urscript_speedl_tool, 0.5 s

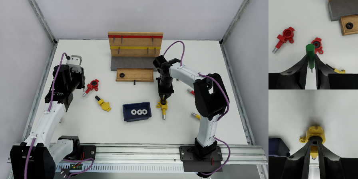R 158 896 458, -2 100 3, 100 1 1, 13. L -260 763 506, 13 47 87, 99 1 -16, 15. Camera 938, 0 87 50, 100 0 0

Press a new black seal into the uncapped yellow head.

speedl(in_tool([0.000, 0.000, -0.002, 0.00, 0.01, 0.00]), a=5) # right
rq_move(220) # right
speedl(in_tool([0.000, 0.000, 0.000, 0.00, 0.00, 0.00]), a=5) # left
rq_move(255) # left
